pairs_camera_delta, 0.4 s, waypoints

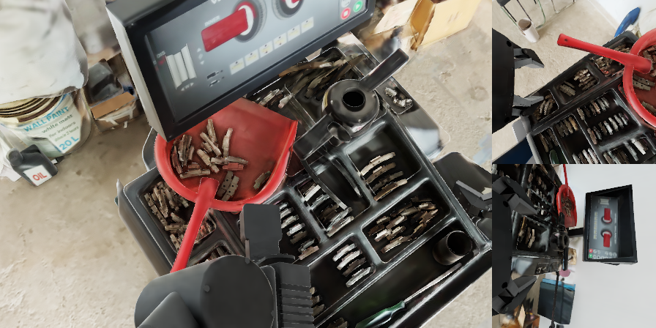R 329 -11 737, -68 -51 52, 71 -64 30, 107. L -11 224 681, -22 39 89, 98 6 21, 59. Camera 809, 1 -43 -90

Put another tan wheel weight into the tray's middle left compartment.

done
